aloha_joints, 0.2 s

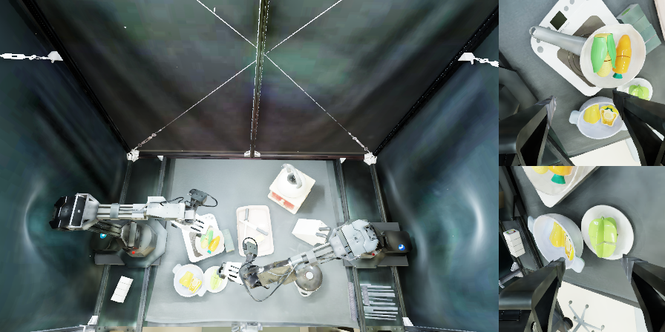R joints 19 27 -6 -30 40 142, -136 105 111, 14 60 -79, -19 -77 -61, 58. L joints 3 -22 31 2 80 -66, 16 234 188, 3 -2 -100, -37 -93 0, 58. Camera -248 43 1250, 45 -2 -89, 0 -100 3
[0.055, -0.376, 0.533, 0.035, 1.397, -1.158, 0.98, 0.331, 0.467, -0.109, -0.529, 0.696, 2.483, 0.98]

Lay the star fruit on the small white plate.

[0.055, -0.376, 0.533, 0.035, 1.397, -1.158, 1.00, 0.348, 0.397, -0.112, -0.492, 0.763, 2.440, 1.00]
